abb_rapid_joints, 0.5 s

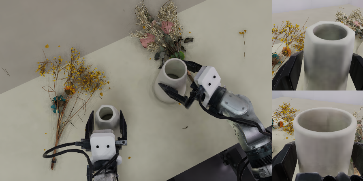R joints -16 -28 -10 -5 21 18 31, 359 -162 93, 86 48 -18, 48 -88 -1, 67. L joints -16 2 -15 -25 0 38 -6, 338 15 101, 88 -43 -19, -44 -90 1, 58. Camera 147 41 841, 27 -14 -95, -46 -89 0
T_ROB_R: MoveAbsJ [-15.9,-27.6,-10.1,-4.5,21.4,18.1,30.8], vmax, fine, tool0;
T_ROB_R: g_MoveTo 66.6;
T_ROB_L: MoveAbsJ [-16.4,1.7,-15.0,-25.1,0.3,38.1,-6.1], vmax, fine, tool0;
T_ROB_L: g_MoveTo 58.1;

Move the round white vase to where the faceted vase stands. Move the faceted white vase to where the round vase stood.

T_ROB_R: MoveAbsJ [-12.7,-30.8,-14.8,-19.0,26.9,30.7,29.2], vmax, fine, tool0;
T_ROB_R: g_MoveTo 26.3;
T_ROB_L: MoveAbsJ [-21.9,0.6,-16.2,-34.2,-0.3,52.6,-6.5], vmax, fine, tool0;
T_ROB_L: g_MoveTo 17.9;
